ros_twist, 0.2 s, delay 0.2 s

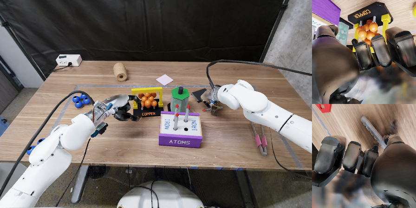R 582 -239 9, 7 -33 -94, -98 -21 0, 21, tips -20 -145 239, -19 -177 240, -3 -138 146, 20 -138 142, 36 -148 131. L 468 102 115, 16 -64 -75, 99 9 14, 38, tips -32 143 230, -32 190 231, -6 148 137, 11 154 131, 27 162 117. Camera 30 23 631, 68 1 -73, 1 -100 -1

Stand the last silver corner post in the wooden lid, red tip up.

right_twist: {linear: {x: -0.002, y: 0.000, z: -0.007}, angular: {x: 0.00, y: 0.00, z: 0.00}}
right_gripper: {position: 0.005}
right_thumb: {thumb_x: 0.005, thumb_y: -0.010, thumb_z: -0.005}
right_index: {index_x: 0.003, index_y: 0.013, index_z: -0.005}
right_middle: {middle_x: 0.000, middle_y: 0.000, middle_z: 0.000}
right_ring: {ring_x: 0.000, ring_y: 0.000, ring_z: 0.000}
right_little: {little_x: 0.000, little_y: 0.000, little_z: 0.000}
left_twist: {linear: {x: 0.000, y: 0.000, z: 0.000}, angular: {x: 0.00, y: 0.00, z: 0.00}}
left_gripper: {position: 0.041}
left_thumb: {thumb_x: 0.000, thumb_y: 0.000, thumb_z: 0.000}
left_index: {index_x: 0.000, index_y: 0.000, index_z: 0.000}
left_middle: {middle_x: 0.000, middle_y: 0.000, middle_z: 0.000}
left_ring: {ring_x: 0.000, ring_y: 0.000, ring_z: 0.000}
left_little: {little_x: 0.000, little_y: 0.000, little_z: 0.000}
